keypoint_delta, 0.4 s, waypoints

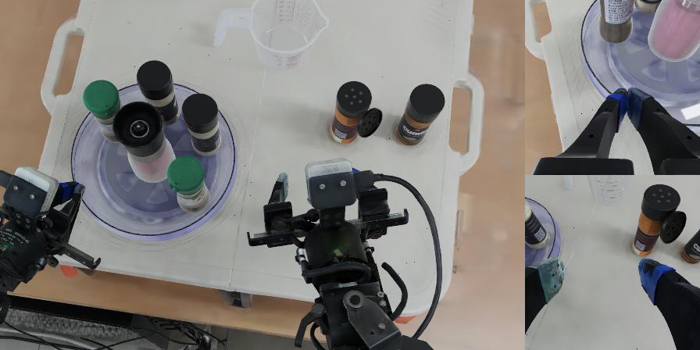R 58 785 244, -13 49 86, 99 0 15, 60. L -225 864 251, 41 52 75, 88 0 -48, 0. Camera 911, 0 96 30, 100 0 0

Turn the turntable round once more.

R533535523519503509529503491 L522503468500505498500505498
